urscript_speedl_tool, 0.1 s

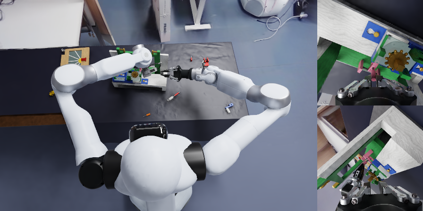R 6 997 563, -92 33 22, 7 68 -73, 19. L -131 1034 632, -15 91 39, -93 0 -36, 10. Camera 1167, -1 94 34, 100 1 0

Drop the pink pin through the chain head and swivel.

speedl(in_tool([0.000, 0.000, 0.000, 0.00, 0.00, 0.00]), a=5) # right
rq_move(201) # right
speedl(in_tool([0.012, -0.001, -0.003, -0.07, -0.32, 0.06]), a=5) # left
rq_move(255) # left
